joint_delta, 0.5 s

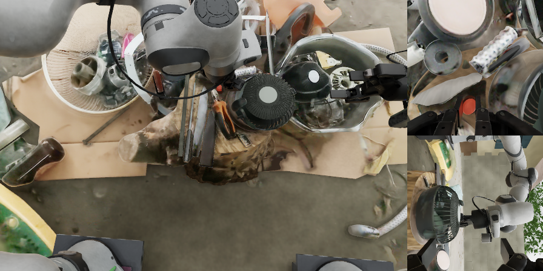R joints -1 48 -29 -109 73 60 107, 469 -271 141, -9 100 1, 1 -1 100, 88. L joints -148 -59 115 -118 77 129 -51, 512 6 27, 12 -5 -99, -44 -90 -1, 20. Camera 171 8 710, 27 5 -96, 7 -100 -3

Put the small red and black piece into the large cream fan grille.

R500500500500500500500501 L539539439485444470528480
